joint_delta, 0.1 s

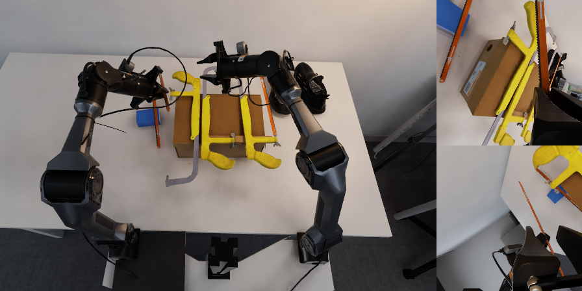R joints 26 113 -120 47 54 63, 446 59 322, 37 80 -47, -58 -20 -79, 35. L joints -3 91 -89 -34 65 -29, 401 185 266, 43 -50 -75, 45 -59 66, 12. Camera -105 16 886, 46 -1 -89, 2 -100 2

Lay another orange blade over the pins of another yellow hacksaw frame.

R500500500500500500499 L504470519396489464488
